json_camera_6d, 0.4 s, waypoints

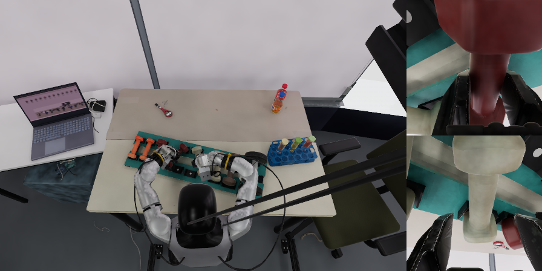R -14 127 1088, -9 11 99, -96 24 -12, 59. L -143 104 1157, 18 17 97, -72 -64 25, 26. Camera 1092, -1 -53 -85
{"right": {"position": [-0.014, 0.127, 1.088], "rotation": [0.248, 0.965, -0.082, -0.964, 0.238, -0.118], "gripper": 0.059}, "left": {"position": [-0.143, 0.104, 1.157], "rotation": [-0.667, 0.745, -0.008, -0.722, -0.644, 0.253], "gripper": 0.026}}

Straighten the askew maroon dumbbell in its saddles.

{"right": {"position": [-0.014, 0.127, 1.088], "rotation": [0.250, 0.965, -0.083, -0.964, 0.239, -0.118], "gripper": 0.059}, "left": {"position": [-0.134, 0.088, 1.134], "rotation": [-0.498, 0.865, -0.060, -0.853, -0.477, 0.213], "gripper": 0.000}}
